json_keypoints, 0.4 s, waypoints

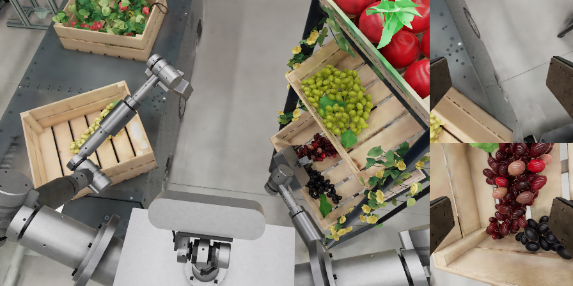R 534 -290 74, 73 -45 -51, -68 -58 -45, 77. L 637 213 279, 39 -7 -92, -41 -91 -10, 78. Camera -155 -25 1313, 49 6 -87, 13 -99 0
{"right": {"points": [446.5, -236.1, 136.0, 567.0, -262.1, 96.2, 500.9, -318.9, 52.6]}, "left": {"points": [590.3, 221.1, 389.5, 617.0, 168.2, 274.2, 657.2, 257.0, 284.4]}}

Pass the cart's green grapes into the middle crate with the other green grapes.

{"right": {"points": [446.5, -236.0, 136.0, 567.2, -261.8, 96.3, 500.7, -319.0, 52.5]}, "left": {"points": [580.7, 387.6, 321.7, 589.7, 330.4, 205.7, 635.2, 417.2, 207.9]}}
